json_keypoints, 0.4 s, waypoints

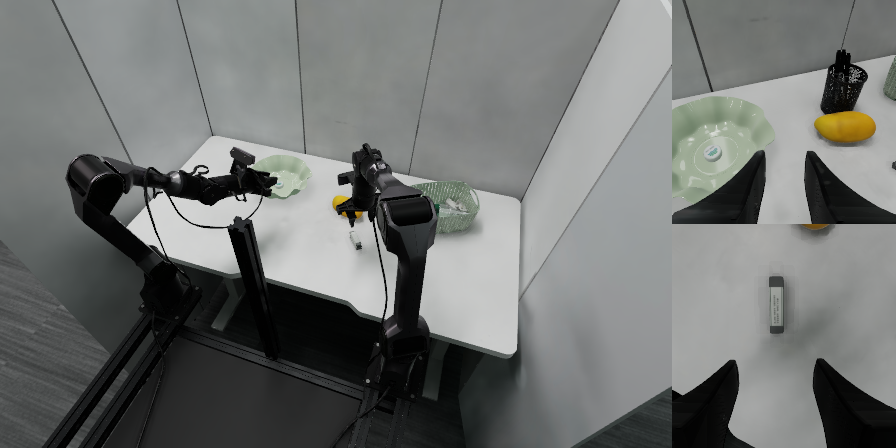R 329 -118 139, 8 4 -100, 61 -79 2, 50. L 347 159 199, 84 -35 -42, -38 -92 2, 26. Camera -412 -293 945, 64 21 -74, 32 -95 0
{"right": {"points": [319.2, -123.5, 258.3, 307.8, -90.8, 138.3, 350.4, -145.7, 139.3]}, "left": {"points": [246.3, 201.0, 249.1, 338.2, 137.6, 199.6, 355.6, 179.7, 198.8]}}

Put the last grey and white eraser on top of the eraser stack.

{"right": {"points": [315.6, -122.8, 264.9, 305.6, -88.7, 145.0, 348.7, -144.2, 146.2]}, "left": {"points": [246.4, 201.0, 249.2, 338.1, 137.2, 199.7, 355.7, 180.1, 198.8]}}
